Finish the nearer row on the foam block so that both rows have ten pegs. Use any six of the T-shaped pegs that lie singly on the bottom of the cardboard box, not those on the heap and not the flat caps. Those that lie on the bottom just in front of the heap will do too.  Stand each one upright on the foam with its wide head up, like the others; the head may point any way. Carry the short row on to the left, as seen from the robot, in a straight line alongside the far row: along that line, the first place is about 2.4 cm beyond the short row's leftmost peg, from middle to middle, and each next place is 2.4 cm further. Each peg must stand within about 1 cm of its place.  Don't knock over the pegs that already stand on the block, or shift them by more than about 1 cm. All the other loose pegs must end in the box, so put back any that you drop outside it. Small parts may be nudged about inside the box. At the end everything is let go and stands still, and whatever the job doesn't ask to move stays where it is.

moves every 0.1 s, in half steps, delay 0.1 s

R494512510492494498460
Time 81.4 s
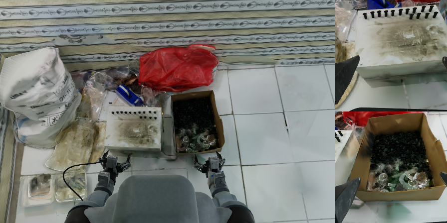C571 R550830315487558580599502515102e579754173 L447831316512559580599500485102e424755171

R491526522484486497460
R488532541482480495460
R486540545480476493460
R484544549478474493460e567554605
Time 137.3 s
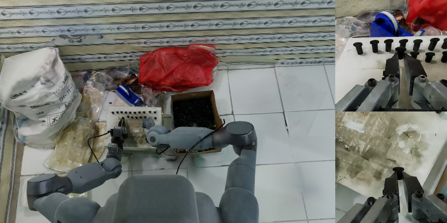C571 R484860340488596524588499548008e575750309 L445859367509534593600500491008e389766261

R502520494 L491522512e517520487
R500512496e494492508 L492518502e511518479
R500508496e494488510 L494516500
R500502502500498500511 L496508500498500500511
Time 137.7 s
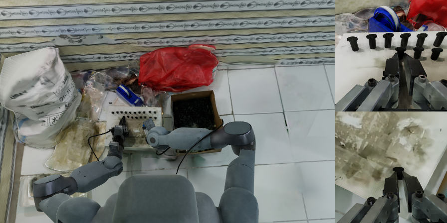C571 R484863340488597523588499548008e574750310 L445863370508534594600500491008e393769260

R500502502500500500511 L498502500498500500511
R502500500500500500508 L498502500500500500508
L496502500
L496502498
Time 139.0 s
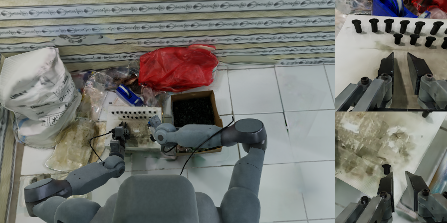C571 R490855342482595524585503552017e584743310 L446862362503553585600495500018e387766257

R561484513504490510500e564450491 L542482492468490492500
R563488517506488508500 L546482494469492489500
R565492517504488508500 L548486492469492489500
R563496515504486508500 L546488494468490492500
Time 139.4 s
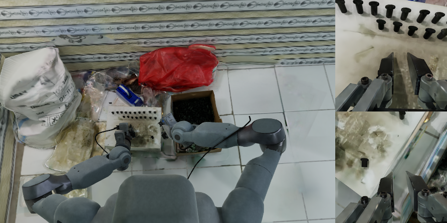C571 R502852345473593525580507559017e597734307 L453862358501573568599490510018e388765260

R565498519504486506500 L550488494468490492500e531520523
R563506517504486504500 L548486496470490491500e535522522
R561510521506488504500 L544488494467490490500
R555522519506486502500 L542490496468490492500
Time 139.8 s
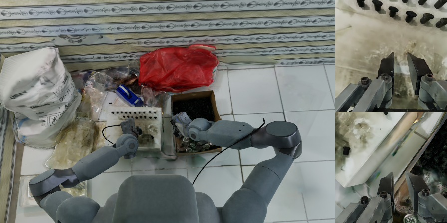C571 R513852348465590525573509568017e606729302 L463861354501588547597488519018e393768265

R551530516506484502500 L536490498468490494500
R539542516506484500500 L538494494468490494500
R531552517506484500500 L534492496468488494500
R515560511506480500500 L534494492466488494500
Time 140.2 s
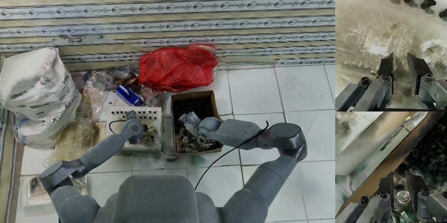C571 R521857351460588525564507577017e608728301 L471861350504597524595489528018e402770273

R514566507504480498500 L532494493466490494500
R508566508504482498500 L528494493466490494500
R504560508506484498500 L524494495470490495500
R506544504504488498500 L514496501482492497500e512472549
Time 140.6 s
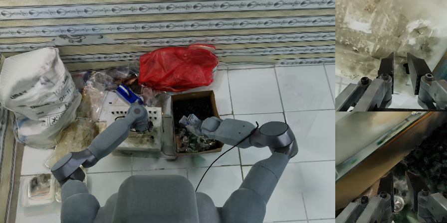C571 R521869353457587523552504585017e603733304 L479859346509600499593492537018e411771281

R504536504502490500500 L510498500484492497500e500466550
R502532506502490500500e486526497 L500498498482494499500
R502532502502492498500e486526497 L504498498482494499500
R502526502502494500500 L508500498486494499500
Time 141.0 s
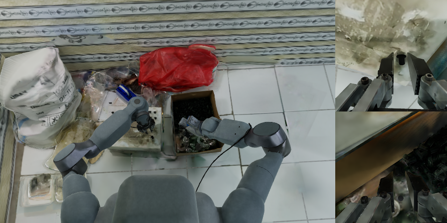C571 R521876354455587521545502589017e599738304 L482859344512598485591495542018e413767289

R498514502 L504500502492496500500e498470532
R504516500502496498500 L504498500492496498500e496466536
R500516500502494498500 L496498502490496500500
R498518498 L498500498486492499500
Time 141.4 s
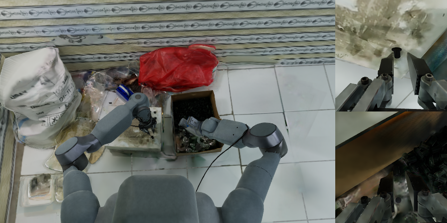C571 R521879354454587520542500591017e597740304 L484858343514596478589497545018e415763294

R500518500502494500500 L504498496484492499500
R502516498 L502498502488494499500
R504512498 L500498506494496498500e505488514
R502506498 L498500504e496490508
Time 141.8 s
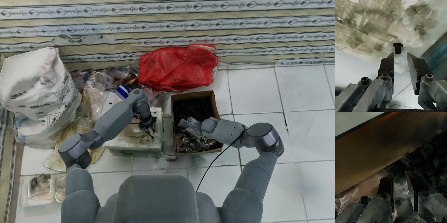C571 R521881354454586520539500592017e595742305 L485858342517594469588500548018e418763297

L496500504
L496500502
L496500502
hold
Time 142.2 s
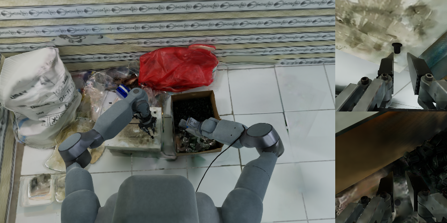C571 R521881354454586520539499592017e594742305 L485858342517593469587500549018e418762298

hold
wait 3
R494514502500492500500 L502514494502498502500
R488528505500484500500 L503530488502494502500
R490528506500488500500 L505532482
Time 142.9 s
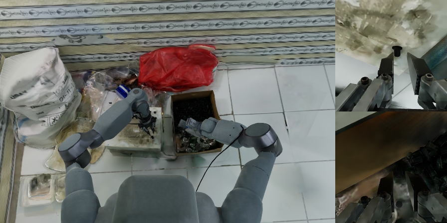C571 R519883354453586517535500594017e593743305 L484859343517594471587500550018e418762297

R498524508 L503526486
R500514506 L504516492
R498508502 L504510494
R498502504500502500489 L504506496500500500489
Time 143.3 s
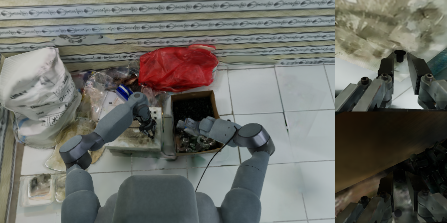C571 R518887355452587516531500595017e588747306 L485864341517594471586500551018e418764296

R498500502500502500489 L504502498500500500489
R498500502500500500493 L504502496498502498493
R498498500500500500495 L504500496
R498498500500500500495
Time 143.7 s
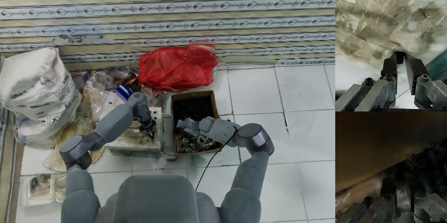C571 R518888355453587516532500595012e588747306 L485864340517594471586500551012e418764296

R498498500500500500495
R502482502 L502492498
R504464502 L502484498
R512448503500506500490 L492482510516506503490
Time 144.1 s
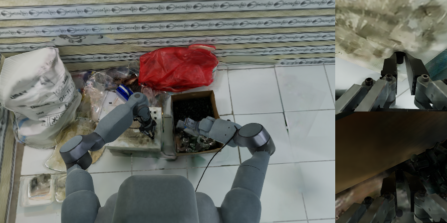C571 R518886354453587516532500595012e590745306 L485864340517594470586500551012e417764295

R516442499500510500490 L481486519530510507490
R512436493500514502490 L479490515536514506490
R504432494500516504490e559470475 L476492511534514504490
R498432490498518504490e557474469 L471494511534514504490
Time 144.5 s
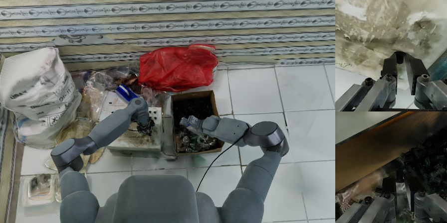C571 R523875355455587520540500592012e599737304 L480861345511599489589495545012e409762292

R494432492500520506490 L465496514534514506490e443482473
R485432489500518506490 L465498512534514506490e447482470
R487434489500518504490 L461496514534512506490
R479440487500518504490 L459498512534512506490
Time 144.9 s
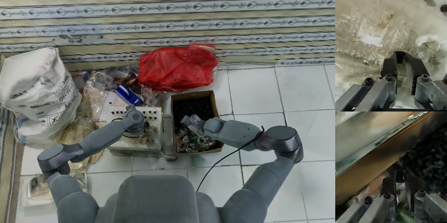C571 R523862354456586526553501585012e608733299 L472860350506599515593489535012e399759286

R473448485500518504490 L458500510534514506490
R461460482500516504490 L458502510532512508490
R453470482500516504490e503520486 L456502510532512508490
R445486475500516502490e492534490 L459500512532512506490
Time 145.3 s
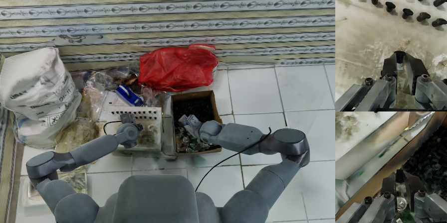C571 R518853352459585533564501577012e612731296 L463860355503592540596486525012e390757278

R441494473500516502490 L454502510532512508490
R435502473498516502490 L456502510532512508490e476500457
R435508475498516502490 L456504508532512508490e480504457
R433512475498516500490 L452504510532510508490
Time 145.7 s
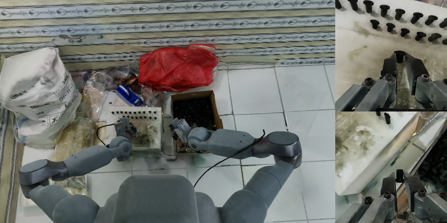C571 R508853348463585538573501568012e608739296 L454858359502579562598487513012e385756271

R433514475498516500490 L451506512532510508490
R435514477500516500490 L452508510531510511490
R447516480500514498490e456554494 L456508508529508511490
R465512486498510498490e470540491 L468506504518506507490
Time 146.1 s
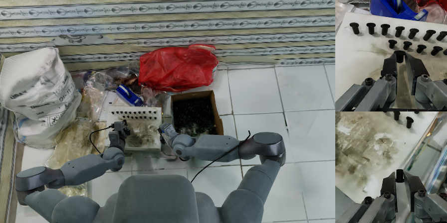C571 R495855344469585542581501559012e598748298 L447857363504561579600491503012e382756266

R473510489498510500490 L474508501516504505490
R478510493500510498490 L476500507518506505490
R473510489498506498490 L478508501514506505490
R480508493498506500490 L482506503512504505490
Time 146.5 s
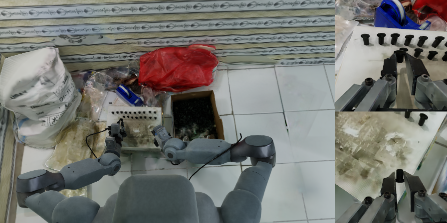C571 R489857342472586543584500554012e593755297 L442857365505549587600494498012e382757264

R490504500 L488506503506502504490
R492504496500504500490 L492504500508504504490e505514482
R490504496500504498490 L490500504514506505490e507518478
R486506493500504498490 L484504501514504505490
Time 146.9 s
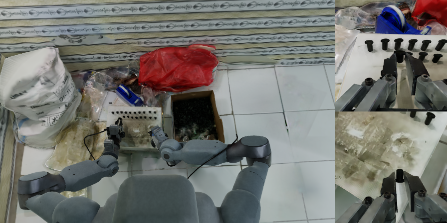C571 R487858341474586543586500551012e589757297 L441856366507542590600497494012e383759262

R486506495500504500490 L484502505514504505490
R490504496500504500490 L488502505510504504490
R496502498 L492506500
L496506498e503508486
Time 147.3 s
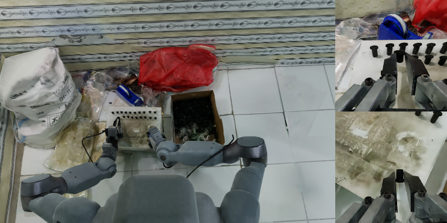C571 R484859340475586544587500549012e587759297 L439856366508534594600499491012e385762260

L500504498e503508486
L498504498
hold
hold
